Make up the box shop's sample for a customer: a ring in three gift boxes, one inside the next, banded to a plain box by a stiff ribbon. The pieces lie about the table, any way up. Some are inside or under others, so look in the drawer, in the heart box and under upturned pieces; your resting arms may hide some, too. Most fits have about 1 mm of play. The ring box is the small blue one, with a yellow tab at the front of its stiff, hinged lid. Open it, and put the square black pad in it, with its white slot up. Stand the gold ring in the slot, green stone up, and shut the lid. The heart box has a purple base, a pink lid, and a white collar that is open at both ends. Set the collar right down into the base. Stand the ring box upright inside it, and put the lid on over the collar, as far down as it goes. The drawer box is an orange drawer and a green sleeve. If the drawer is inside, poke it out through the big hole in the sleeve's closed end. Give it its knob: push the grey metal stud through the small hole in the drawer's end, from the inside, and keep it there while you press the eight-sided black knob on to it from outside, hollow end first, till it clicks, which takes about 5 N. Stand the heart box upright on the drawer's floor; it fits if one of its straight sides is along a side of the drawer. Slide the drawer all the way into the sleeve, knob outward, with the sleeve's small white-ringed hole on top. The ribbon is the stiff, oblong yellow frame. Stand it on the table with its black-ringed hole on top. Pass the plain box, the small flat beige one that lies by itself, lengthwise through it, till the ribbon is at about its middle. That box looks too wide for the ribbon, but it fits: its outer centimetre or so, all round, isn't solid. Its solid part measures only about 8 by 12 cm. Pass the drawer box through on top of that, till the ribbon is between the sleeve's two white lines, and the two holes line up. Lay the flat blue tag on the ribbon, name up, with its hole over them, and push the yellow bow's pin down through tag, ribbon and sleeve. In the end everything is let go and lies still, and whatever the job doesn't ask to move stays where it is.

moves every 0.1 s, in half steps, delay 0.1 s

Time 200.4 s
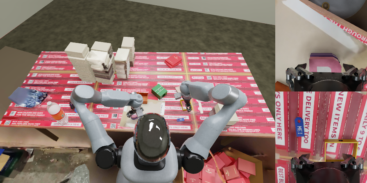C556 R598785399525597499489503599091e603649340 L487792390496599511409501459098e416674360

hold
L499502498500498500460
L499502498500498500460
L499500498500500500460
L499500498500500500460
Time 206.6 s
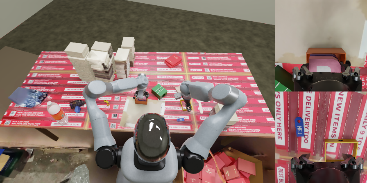C556 R598785399525597499489503599091e603649340 L504783427502599512401501513078e433674367

L495520512
L497522503
L498514501
L500510503
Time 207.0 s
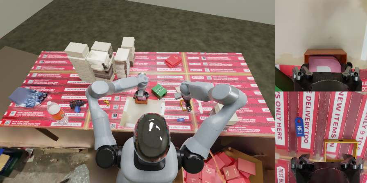C556 R598785399525597500489503599091e603649340 L503787428502599511401501511078e435677369

L500512503
L498516501e494520505
L498516501e493520504
L500512503
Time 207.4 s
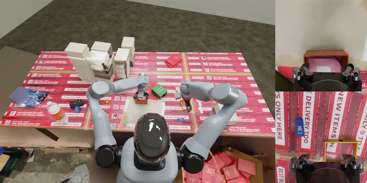C556 R598785399525597500489503599091e603649340 L504790428502599511401501512078e435679369

L498504504
hold
hold
hold
L500500503502500499514
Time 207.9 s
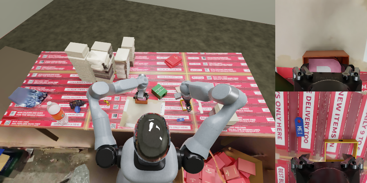C556 R598785399525597500489503599091e603649340 L503791428502599511401501511078e434681370

hold
hold
L499502498500500500495
L499502498498500501494
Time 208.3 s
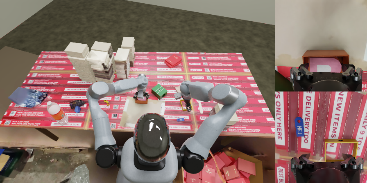C556 R598785399525597500489503599091e603649340 L504790429503599512401501511085e434681370

hold
hold
hold
hold
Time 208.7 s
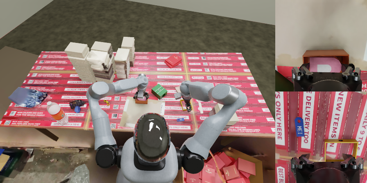C556 R598785399525597500489503599091e603649340 L504790429502599512401501511080e434680370

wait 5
R503502500502500499460 L499484498
R503504500502500499460 L499466496
R504508499499500498460 L500444497
R507510499499500498460 L500440497
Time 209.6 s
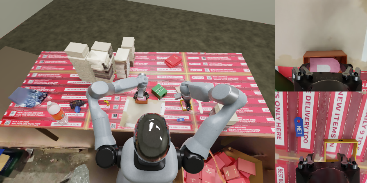C556 R598786399525597500489503599057e603649341 L503787428502599511401501511080e434679369

R506508500500500500472 L500458497
R507512502500500500484 L500480500
R508518501e495506510 L500492500
R511526501 L498492501
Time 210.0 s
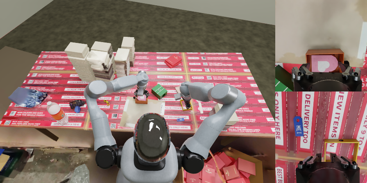C556 R599788399526597500489503599023e603650342 L503780427502599511401501511080e433675367

R511526501 L500492503
R508522501 L501494502
R507518499 L501496502
R506516500 L500496503e492508499
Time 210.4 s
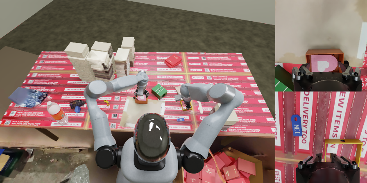C556 R601792400526597500489503599023e603652344 L503780427502599511401501511080e433675367

R506514500 L501496502e490510501
R506512500
R507514502
R506514500
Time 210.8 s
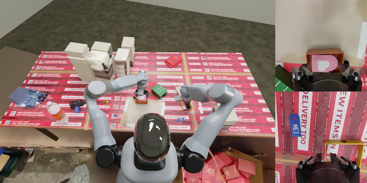C556 R601795400526597500489503599023e603654345 L503780427502599511401501511080e432676368

R504508499
R503504500
R503502500
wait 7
R501500502500500500477
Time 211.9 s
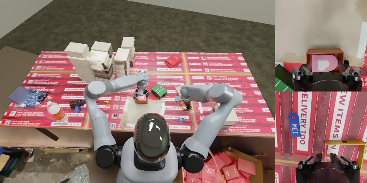C556 R602796400526597500489503599023e603655345 L503780427502599511401501511080e432676367

R501500502500500500477
R500500500500500500486
hold
hold
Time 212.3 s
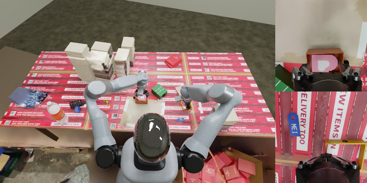C556 R602796400526597500489503599003e603655345 L503780427502599511401501511080e432676367

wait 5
R500488500
R500478500
R486460499501502507498
R471450493500502513498
R450460490501502523498
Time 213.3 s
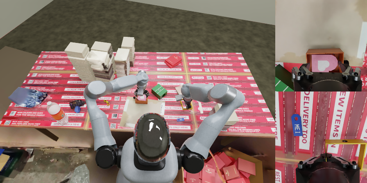C556 R600791399523597499490503599003e605652342 L503780427502599511401501511080e432676367

R430478489501502528498
R444490487499502524498
R443492488499500524498
R433494486499502530498
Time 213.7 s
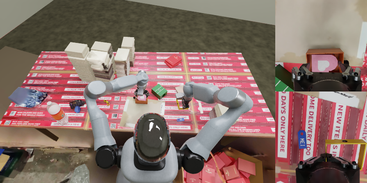C556 R589787396506600499491502600003e611651336 L503780427502599511401501511080e432676367

R439494487501502526498
R440494488501502526498
R427492486499502530498
R438494489501502526498
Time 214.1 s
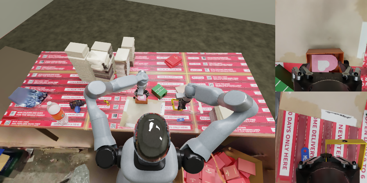C556 R577786393486599499492500600003e617654332 L503780427502599511401501511080e432676367

R439496487501500526498e534530484
R430496483499502530498e537536485
R437496485498502525498
R439496487499502527498
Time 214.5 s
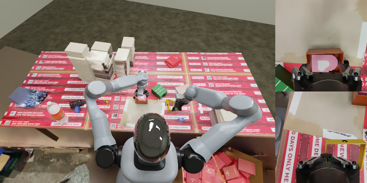C556 R564786390468595499494499600003e623660329 L503780427502599511401501511080e432676367

R430494486500502531498
R442496484498502525498
R439494484498500525498
R430494486501502528498
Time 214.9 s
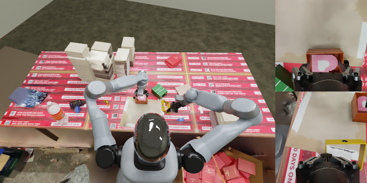C556 R551785388450587499495499600003e627665328 L503780427502599511401501511080e432676367

R442498484501502526498
R440496482499502527498
R432494485499502530498
R440496485498502525498
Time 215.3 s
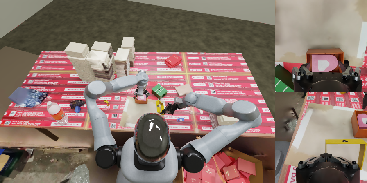C556 R539784385434575500498498600003e630672328 L503780427502599511401501511080e432676367

R439496484498502525498e509540508
R432494485499502530498
R440496482498502525498
R442496484498502525498
